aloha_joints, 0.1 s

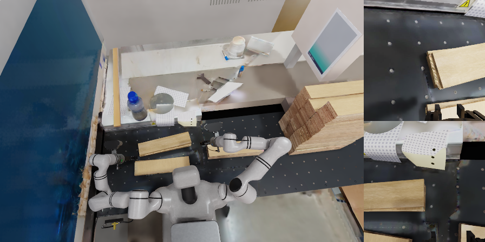R joints 64 41 -123 -126 -89 -70 255, 326 -145 192, 37 20 -91, 15 -98 -15, 51. L joints -13 -78 60 106 105 112 -189, 303 332 118, 29 -26 -92, -12 -96 24, 32. Camera -109 29 1288, 49 -3 -87, -11 -99 -2
[-0.225, -1.368, 1.054, 1.849, 1.825, 1.957, -3.298, 0.52, 1.121, 0.719, -2.141, -2.200, -1.551, -1.226, 4.454, 0.83]

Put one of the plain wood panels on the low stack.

[-0.223, -1.311, 1.095, 1.802, 1.779, 1.956, -3.318, 0.50, 1.242, 0.874, -2.226, -2.156, -1.601, -1.280, 4.578, 0.80]
